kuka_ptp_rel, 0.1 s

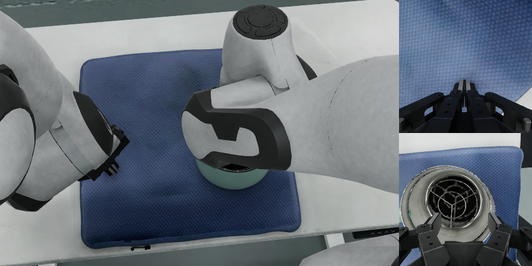R joints 4 -23 22 -166 14 145 63, 316 -121 148, 2 1 -100, -99 10 -2, 65. L joints -19 5 -3 -161 -50 165 120, 343 125 44, 0 -22 -98, -66 73 -17, 1. Camera -121 7 984, 48 -6 -87, -13 -99 0

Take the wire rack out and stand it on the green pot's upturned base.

R: PTP_REL {A1 -1.22, A2 2.58, A3 0.24, A4 1.58, A5 -0.74, A6 0.41, A7 0.59}
R: GRIP(65.0)
L: GRIP(0.4)
